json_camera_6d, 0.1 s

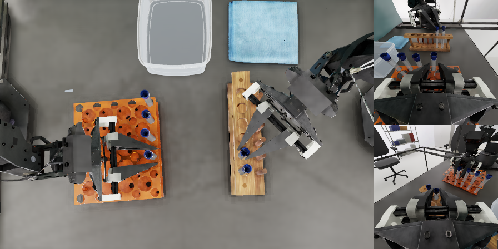R 108 45 565, -71 69 15, -67 -72 16, 13. L -72 61 614, 96 -3 29, 9 98 -18, 23. Camera 688, -3 -19 -98
{"right": {"position": [0.108, 0.045, 0.565], "rotation": [-0.219, -0.018, -0.975, -0.670, -0.724, 0.164], "gripper": 0.013}, "left": {"position": [-0.072, 0.061, 0.614], "rotation": [0.279, -0.199, -0.939, 0.087, 0.979, -0.182], "gripper": 0.023}}

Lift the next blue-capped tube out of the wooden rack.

{"right": {"position": [0.109, 0.039, 0.532], "rotation": [-0.220, -0.017, -0.975, -0.673, -0.721, 0.165], "gripper": 0.000}, "left": {"position": [-0.083, 0.061, 0.611], "rotation": [0.283, -0.208, -0.936, 0.081, 0.978, -0.192], "gripper": 0.025}}
